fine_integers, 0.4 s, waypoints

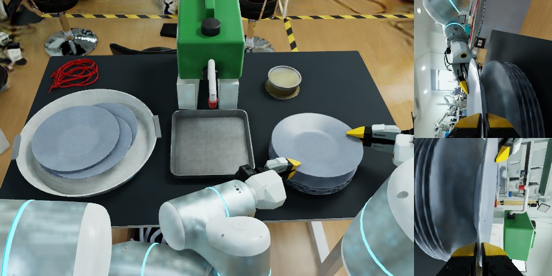R 677 -392 89, 36 89 -29, 12 27 96, 4. L 570 -215 94, 47 -84 -26, -23 17 -96, 4. Camera 57 38 845, 63 -2 -78, -2 -100 1
67652,-39153,8857,4559,23161,17206,417,56961,-21526,9381,-7155,22162,-17431,375

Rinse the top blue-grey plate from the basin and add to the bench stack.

67639,-39183,8286,5139,25752,13829,2398,57084,-21636,8948,-7806,25003,-14373,2436
